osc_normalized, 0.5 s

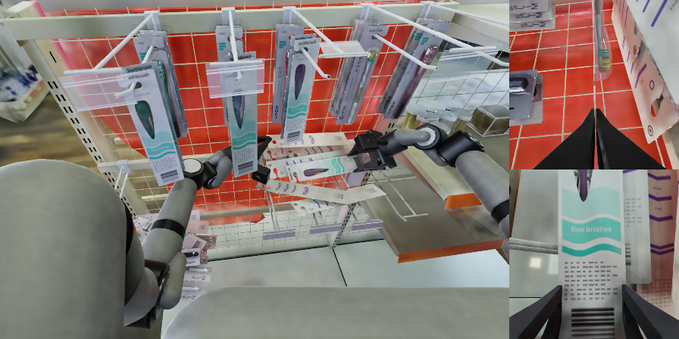R 569 -217 808, 19 58 -79, 91 21 37, 46. L 609 27 857, 60 -80 -1, 7 7 -99, 1. Base. Camera 62 60 1305, 69 0 -72, 1 -100 0

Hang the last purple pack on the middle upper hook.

[-0.110, 0.016, 0.229, 0.005, -0.034, 0.019, 0.09, 0.000, 0.000, 0.000, 0.000, 0.000, 0.000, 1.00, 0.000, 0.000, 0.000]
